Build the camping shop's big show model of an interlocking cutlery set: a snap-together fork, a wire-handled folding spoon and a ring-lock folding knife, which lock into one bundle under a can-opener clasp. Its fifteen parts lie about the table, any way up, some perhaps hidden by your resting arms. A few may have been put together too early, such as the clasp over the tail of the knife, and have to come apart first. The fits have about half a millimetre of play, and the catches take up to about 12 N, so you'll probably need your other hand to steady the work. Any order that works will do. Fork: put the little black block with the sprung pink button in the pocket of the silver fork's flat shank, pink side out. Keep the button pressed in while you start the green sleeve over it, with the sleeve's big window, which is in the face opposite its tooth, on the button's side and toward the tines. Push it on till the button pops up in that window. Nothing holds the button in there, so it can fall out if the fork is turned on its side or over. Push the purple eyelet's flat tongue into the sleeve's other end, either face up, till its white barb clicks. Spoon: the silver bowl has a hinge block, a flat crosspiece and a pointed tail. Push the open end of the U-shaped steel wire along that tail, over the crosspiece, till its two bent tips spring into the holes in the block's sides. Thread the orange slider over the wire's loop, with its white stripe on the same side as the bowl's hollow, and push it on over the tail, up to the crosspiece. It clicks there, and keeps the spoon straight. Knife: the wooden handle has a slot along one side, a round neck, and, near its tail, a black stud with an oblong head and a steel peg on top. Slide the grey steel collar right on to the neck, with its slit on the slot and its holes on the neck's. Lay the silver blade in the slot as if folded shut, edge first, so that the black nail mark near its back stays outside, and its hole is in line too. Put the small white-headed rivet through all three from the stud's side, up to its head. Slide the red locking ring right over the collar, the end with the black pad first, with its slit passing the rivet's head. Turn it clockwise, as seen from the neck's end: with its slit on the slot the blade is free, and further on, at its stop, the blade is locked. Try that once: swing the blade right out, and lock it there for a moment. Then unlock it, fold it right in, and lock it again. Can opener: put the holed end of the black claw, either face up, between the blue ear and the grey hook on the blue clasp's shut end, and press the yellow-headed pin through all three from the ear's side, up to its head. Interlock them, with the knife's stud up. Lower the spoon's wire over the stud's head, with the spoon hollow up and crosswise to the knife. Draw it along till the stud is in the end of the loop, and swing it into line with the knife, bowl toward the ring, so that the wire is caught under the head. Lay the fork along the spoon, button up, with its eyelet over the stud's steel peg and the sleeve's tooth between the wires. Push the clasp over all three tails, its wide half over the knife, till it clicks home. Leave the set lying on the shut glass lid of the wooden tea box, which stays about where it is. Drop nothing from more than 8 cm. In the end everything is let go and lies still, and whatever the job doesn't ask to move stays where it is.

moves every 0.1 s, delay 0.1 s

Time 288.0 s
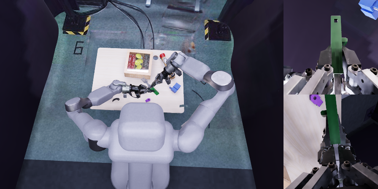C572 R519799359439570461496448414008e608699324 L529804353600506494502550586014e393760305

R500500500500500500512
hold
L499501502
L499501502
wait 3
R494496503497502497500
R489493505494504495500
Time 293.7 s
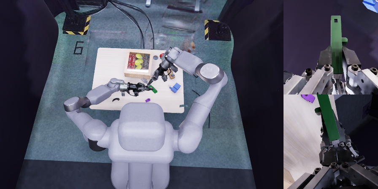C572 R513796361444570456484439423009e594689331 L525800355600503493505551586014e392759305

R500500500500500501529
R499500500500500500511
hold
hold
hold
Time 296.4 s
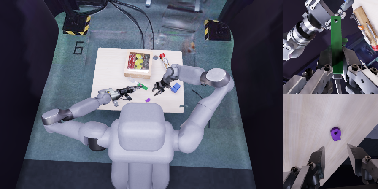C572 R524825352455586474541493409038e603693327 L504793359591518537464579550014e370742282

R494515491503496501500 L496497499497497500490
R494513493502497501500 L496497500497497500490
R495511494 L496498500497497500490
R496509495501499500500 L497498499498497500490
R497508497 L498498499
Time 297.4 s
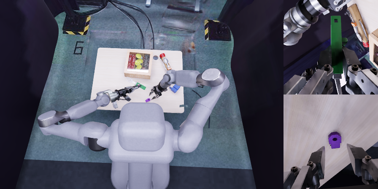C572 R520833348456587476547499412038e600698329 L501792359588521543459581542014e368739279

R500502497
R501502499
hold
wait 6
R497506498
R494510497
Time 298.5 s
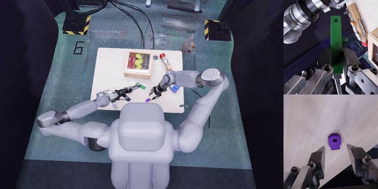C572 R519834348456587477547500412038e599699330 L501791359587522544459581541014e368738278

R495508496
R496507498
R496507499
R496507498
R497505499
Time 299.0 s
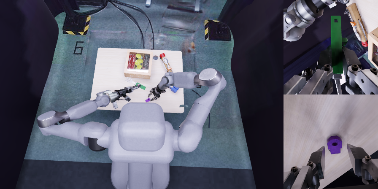C572 R517838346456587476547500412038e598701331 L501791359587522544459581541014e368738278

R497505499
R496506499
R497505499
R498503500
R498502501
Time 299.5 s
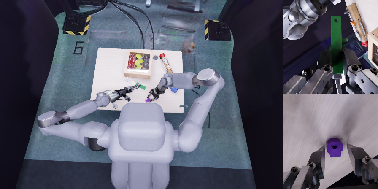C572 R516841346456587476547500412038e596703332 L501791359587522544459581541014e368738278

R498501501
hold
hold
hold
R500500500500500500462
R500500500500500500462
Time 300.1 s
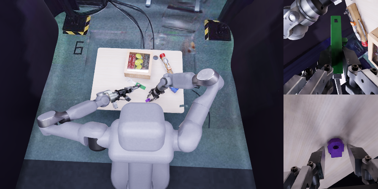C572 R516841346456587476547500412028e596703332 L501791359587522544459581541014e368738278

R500500500500500500472
R500500500500500500475
R500500500500500500475
R500500500500500500475
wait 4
R500489500 L500504501498501500490
R500478500500501501490 L500508501496501500490
R500479501499508503490 L499511502496501499490
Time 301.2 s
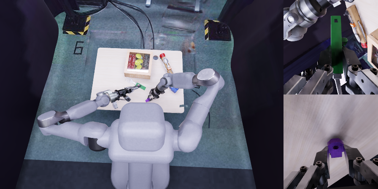C572 R516838346456587476547500412025e598703331 L501793359588523543459583539014e368739279

R500487502498515505490 L500512502495501499490
R502493500497517506490 L499516502494501500490
R501494499497517506490 L499517501494501500490
R501494499498518506490 L499519501493501499490
R501494499498517506490 L499519501492501499490
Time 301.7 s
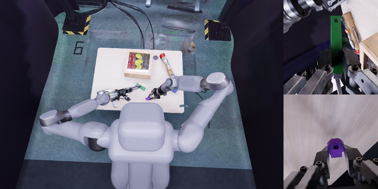C572 R516833347443581489519500402025e609702323 L501799360589525538462587531014e369741281

R502494499497517506490 L499519502493501500490
R501493501497517506490 L499518502493501500490
R501493500498517506490 L499518501493502499490
R500494500498517506490 L499519501493502499490
R500494499497517506490 L498520502493501499490
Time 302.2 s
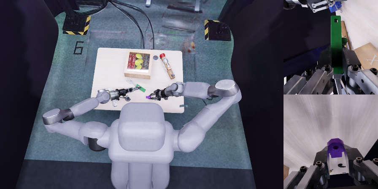C572 R517831348434575504491498400025e619705315 L501807360590529533463590521014e371744283

R500494500497517506490e520512477 L499519501493501499490
R500494501497517506490e518513478 L499519501493501500490
R499494501497517506490 L499518501493501500490
R498496499499510504490 L499512501496501500490e504508500
R497496499499509504490 L498510501497501500490e504508499
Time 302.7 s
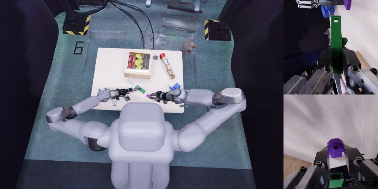C572 R518829349431569522462492408025e626710305 L501815361591531527465593511014e374748286

R497495502499512504490 L499509502496500500490
R497496500498510504490 L499509502497500500490
R495496499499505503490 L500506501
R495496503 L499505500498500500490
R494496503500502501490 L500505499
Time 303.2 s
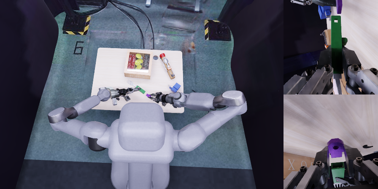C572 R517828350432567530451489414025e628713303 L500818361591532526465593507014e375750286

R493496503 L500505500
R494497501 L500504500499501500490
R495497502 L500503499
R497498501 L500502499
R498499501 L500502499
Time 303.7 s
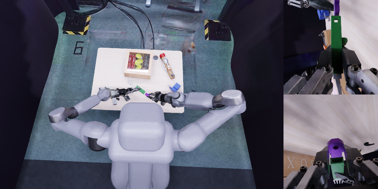C572 R515827351432566531450488414025e627713304 L500819361591533525465593506014e376751286

L500502499
L500502499
L500502498
L500502498
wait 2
R498498501499500500490
R496496502
R496496502
R498498500
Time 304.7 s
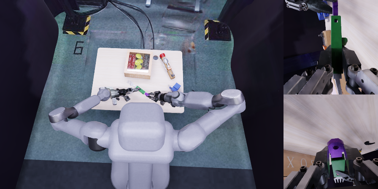C572 R514826352432567531449488415025e627713305 L500820361591533525465593506014e376751286

hold
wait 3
R500501498499500501490
R500502497
R500502499
R499501500
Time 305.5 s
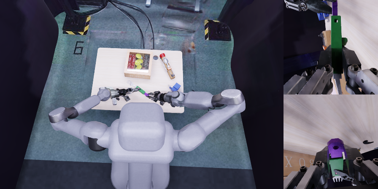C572 R513826351431566530450487414025e626713305 L500820361591533525465593506014e376751286

R499501501
R499500502
R499500502
R498500502
R498499502
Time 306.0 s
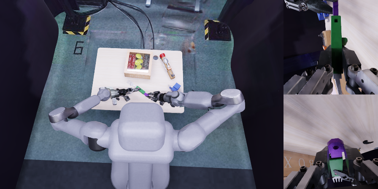C572 R513826351431566530450486415025e626713305 L500820361591533525465593506014e376751286

R498499503
R498499502
R498499502
R499498502
R499498502
R499498502
R499498502
R499498502
R499498502
R499499502
R501499501
R503500499
R503499500
R501500501
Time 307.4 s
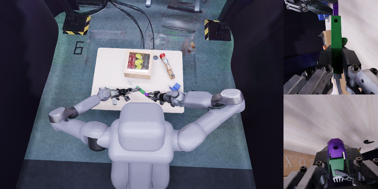C572 R513826352431566530450487415025e626713305 L500819361591533524465594506014e376751286

R502501501
R502501501
R502501500
R502500498
R501501497
R500502497
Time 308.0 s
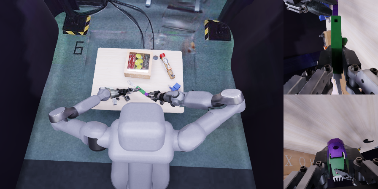C572 R513825352431566530450487415025e626713305 L501819361592532524465594506014e376751286

R499503497 L499501501
R499504497
R500504498
R501504500
R501503500
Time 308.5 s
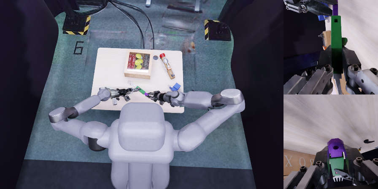C572 R513826352431566530449487415025e626713305 L500820361591533524465593506014e376751286

R502501500
R501500499
R499500499
hold
hold
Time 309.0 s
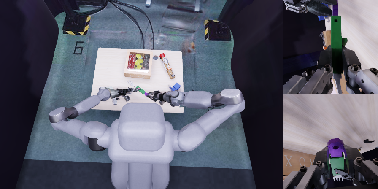C572 R512826352431566530450487415025e626713306 L500819361591533524465593506014e376751286

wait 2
R498500500500500501490 L500500500
R496499501501500502490 L501500499
R496499502
R495499502
R494498503
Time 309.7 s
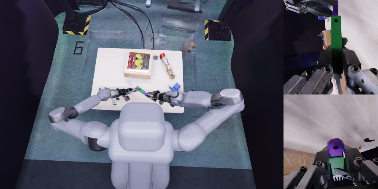C572 R512826353431565531449487415025e626714306 L500820361591533525465593506014e376751286

R494497503 L502500498
R495497502 L502500498
R495496502 L503499498
R493494503 L505500495499501499490
R492493504501499502490 L507500493
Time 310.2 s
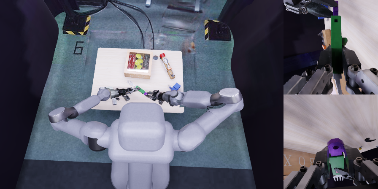C572 R511826354431565531449486415025e625714307 L500820362591533525464593506014e376751286

R493493503 L507500493
R496496502 L505501495
R496496501 L505500494
R498497500 L503500496
R499499499 L502500498
L501500498
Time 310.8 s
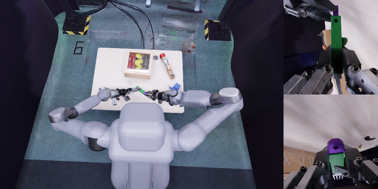C572 R510825354430565531450487415025e624714307 L500820361591533525465593506014e376751286

R500500499500500500490 L501500499
R501501499 L501500500
hold
hold
hold
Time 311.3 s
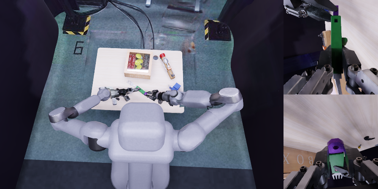C572 R510825354430564531450487414025e625714307 L500820361591533524465594505014e376751286

hold
L501499500500500500514
L500499500500500500514
L500499500500500500512
L500500499500500500505
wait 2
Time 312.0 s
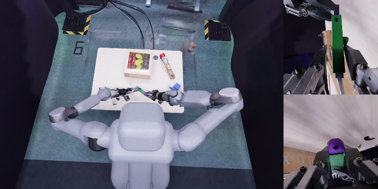C572 R510825354430564531450487414025e625713307 L500819361591533524465594505027e376751286

hold
R509496507499503499490 L498499499
R518492514498506497490 L496499498
R525488521499508496490 L495499499
R526486524500508497490 L495500499
R526488524499508497490 L496499499
R526488523499508496490 L495499499
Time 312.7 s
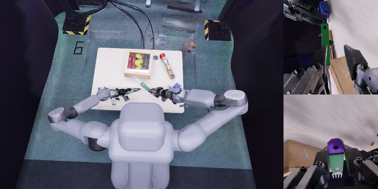C572 R521821362438569536439486422025e629709301 L499819361591533524465594505027e375750286

R527487524499508496490 L495499498
R527487525499508497490 L495499499
R528488525499509496490e508498485 L495499499
R529489525499509496490e508499486 L494498499
R528489525500509497490 L493499499
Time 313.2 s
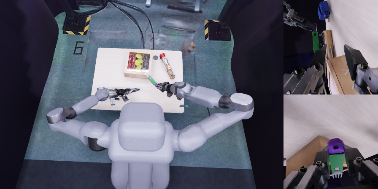C572 R534817371447574542429488431025e632706296 L497818360591532524465594505027e374748285

R529490525500509496490 L494498499
R530490526499509496490 L494498499
R528490526499508496490 L494498499
R530492526499508496490 L493498499
R530493526499509496490 L493498499
